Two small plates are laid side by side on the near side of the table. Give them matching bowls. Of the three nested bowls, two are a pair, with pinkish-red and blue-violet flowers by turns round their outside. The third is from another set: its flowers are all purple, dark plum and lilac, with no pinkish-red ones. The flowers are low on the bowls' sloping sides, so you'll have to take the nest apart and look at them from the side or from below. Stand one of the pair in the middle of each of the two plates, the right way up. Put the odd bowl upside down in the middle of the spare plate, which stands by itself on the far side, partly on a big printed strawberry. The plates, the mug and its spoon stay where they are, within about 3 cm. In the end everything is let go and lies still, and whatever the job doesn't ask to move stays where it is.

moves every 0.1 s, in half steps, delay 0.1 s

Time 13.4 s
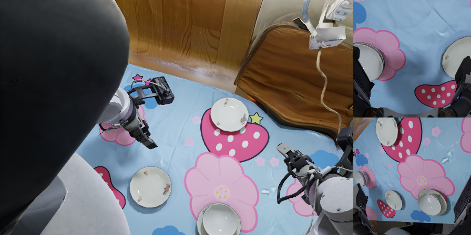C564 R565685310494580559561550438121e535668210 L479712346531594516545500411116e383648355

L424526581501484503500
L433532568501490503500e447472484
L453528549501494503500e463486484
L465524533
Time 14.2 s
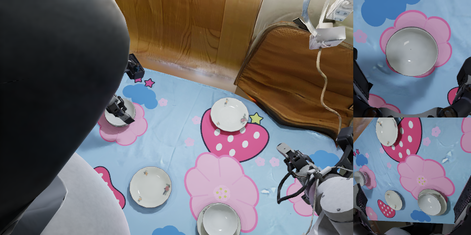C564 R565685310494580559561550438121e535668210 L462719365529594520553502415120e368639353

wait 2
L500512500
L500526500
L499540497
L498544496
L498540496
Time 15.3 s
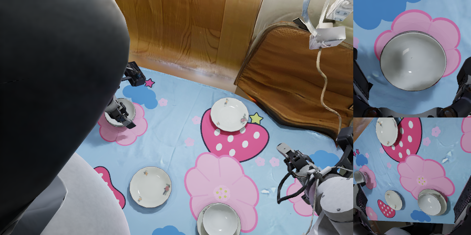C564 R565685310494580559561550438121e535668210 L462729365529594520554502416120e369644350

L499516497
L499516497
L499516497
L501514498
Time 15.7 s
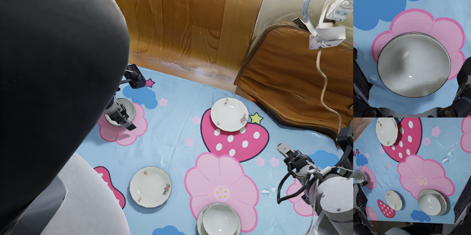C564 R565685310494580559561550438121e535668210 L462732365529594520554502416120e370645350

L501514498
L502510497
L502504497498500499493
L501502498498500499493
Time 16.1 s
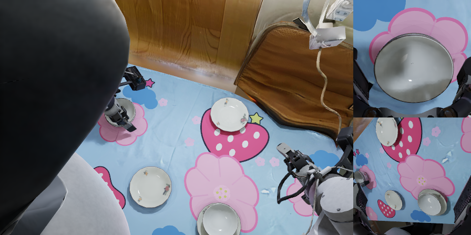C564 R565685310494580559561550438121e535668210 L462734365529594520553502415119e370646349

L498502499500498500486
L500500500500498500486
L501500498500500500486
L501500498500500500486
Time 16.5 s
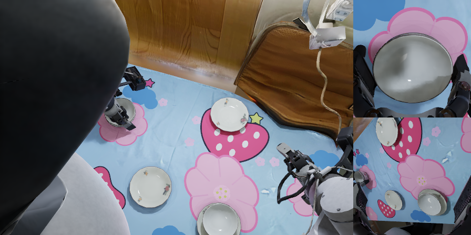C564 R565685310494580559561550438121e535668210 L462734365529594520554501416103e370646349

L500500500500500500486
L500500500500500500493
L501500498500500500493
L501500498500500500493
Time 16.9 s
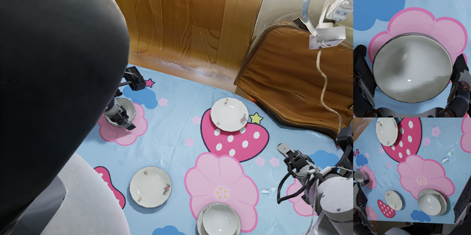C564 R565685310494580559561550438121e535668210 L462734365529594520554501416103e370646349

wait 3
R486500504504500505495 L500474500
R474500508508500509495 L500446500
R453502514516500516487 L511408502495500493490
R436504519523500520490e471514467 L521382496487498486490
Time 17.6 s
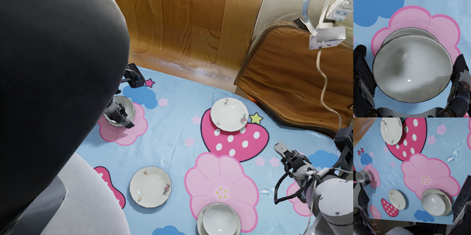C564 R561684311490576564557557441113e532669208 L462725363530594517554498416101e368642351

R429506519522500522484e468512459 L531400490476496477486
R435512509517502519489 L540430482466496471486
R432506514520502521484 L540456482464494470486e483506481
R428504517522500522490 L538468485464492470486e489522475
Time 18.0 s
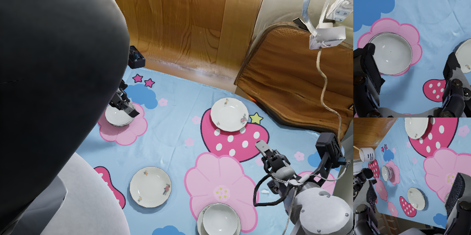C564 R549685315481564575548572450096e525673204 L470709359545589499553473420082e364636352

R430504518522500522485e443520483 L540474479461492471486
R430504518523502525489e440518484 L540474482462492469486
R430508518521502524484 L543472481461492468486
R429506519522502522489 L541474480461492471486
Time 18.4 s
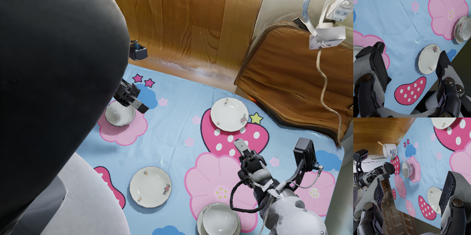C564 R536685318473547584536586463078e512677201 L479702354565573478546440434062e364642347

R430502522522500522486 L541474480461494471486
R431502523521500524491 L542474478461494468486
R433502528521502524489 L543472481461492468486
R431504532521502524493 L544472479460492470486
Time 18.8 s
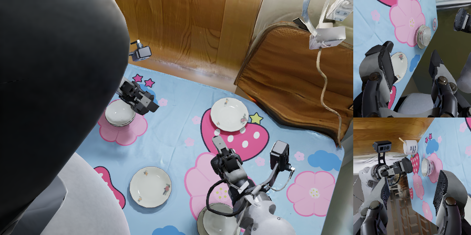C564 R523685323468529590522595478061e499680202 L488695349580547463531415457042e367651341

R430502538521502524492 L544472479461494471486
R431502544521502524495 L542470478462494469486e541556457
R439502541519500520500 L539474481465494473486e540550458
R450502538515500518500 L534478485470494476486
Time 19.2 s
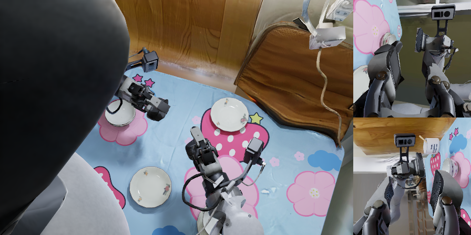C564 R510685330466509594508599493052e487681206 L496689344589517457512402484022e373660335

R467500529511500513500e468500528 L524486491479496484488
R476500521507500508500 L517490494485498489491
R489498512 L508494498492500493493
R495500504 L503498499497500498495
